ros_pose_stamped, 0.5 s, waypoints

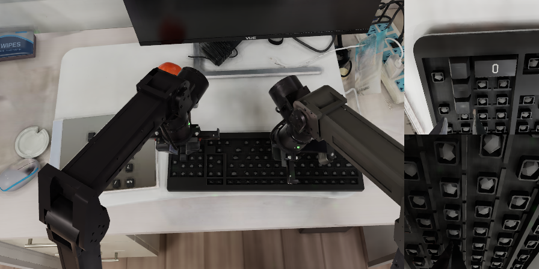R 317 -91 25, 0 24 -97, -100 2 0, 0. L 323 118 50, -7 2 -100, -3 -100 -2, 23. Camera 5 7 867, 40 7 -91, 0 -100 -8
right_pose: {position: {x: 0.3169, y: -0.0907, z: 0.0247}, orientation: {x: -0.694, y: 0.709, z: 0.087, w: 0.086}}
right_gripper: {position: 0.0000}
left_pose: {position: {x: 0.3229, y: 0.1178, z: 0.0505}, orientation: {x: -0.999, y: 0.013, z: 0.037, w: 0.008}}
left_gripper: {position: 0.0234}

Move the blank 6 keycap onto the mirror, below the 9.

right_pose: {position: {x: 0.3151, y: -0.0870, z: 0.0166}, orientation: {x: -0.698, y: 0.705, z: 0.094, w: 0.083}}
left_pose: {position: {x: 0.3205, y: 0.1167, z: 0.0263}, orientation: {x: -0.999, y: 0.011, z: 0.039, w: 0.005}}
left_gripper: {position: 0.0224}
